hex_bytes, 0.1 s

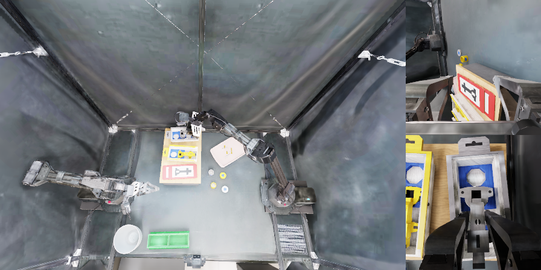R -65 962 496, -56 83 -3, -2 2 100, 18. L -219 956 160, 81 58 -1, -58 81 0, 62. Camera 1135, 2 90 44, 100 -3 0

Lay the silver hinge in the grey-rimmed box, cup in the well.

7F480A81782080B7E5FFF80080080080080080000E
